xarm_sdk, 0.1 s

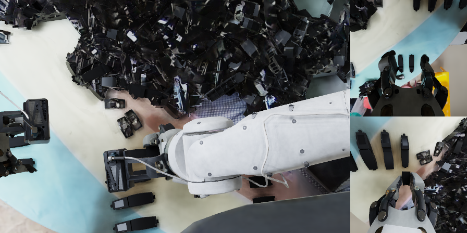R 356 52 45, 25 33 -91, 97 -1 26, 22. L 386 281 76, 0 -43 -90, -100 0 0, 59. Camera 173 47 990, 25 -4 -97, -15 -99 0
right.set_servo_cartesian([355.7, 52.4, 44.8, 164.1, -18.4, 94.8])
right.set_gripper_position(155)
left.set_servo_cartesian([386.1, 280.9, 75.7, 179.9, -25.3, -90.1])
left.set_gripper_position(418)

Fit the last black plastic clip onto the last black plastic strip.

right.set_servo_cartesian([354.2, 54.4, 44.2, 164.1, -18.3, 95.0])
right.set_gripper_position(0)
left.set_servo_cartesian([386.1, 280.9, 75.7, 180.0, -25.3, -90.0])
left.set_gripper_position(421)
